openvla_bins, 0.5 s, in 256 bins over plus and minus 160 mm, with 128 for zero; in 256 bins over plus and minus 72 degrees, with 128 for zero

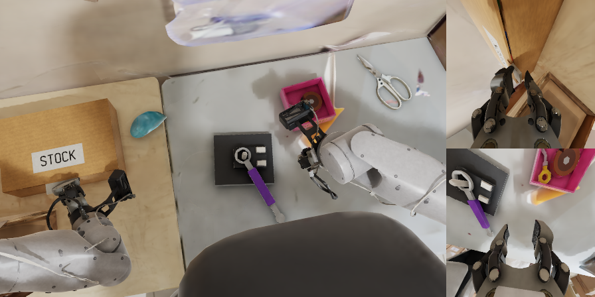R 205 10 1007, -12 1 99, 86 -50 11, 49. L -359 95 995, -55 -45 70, 13 78 61, 19. Camera 1088, 0 -23 -97

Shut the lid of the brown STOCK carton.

128 128 128 128 128 128 106 128 128 130 128 128 128 40
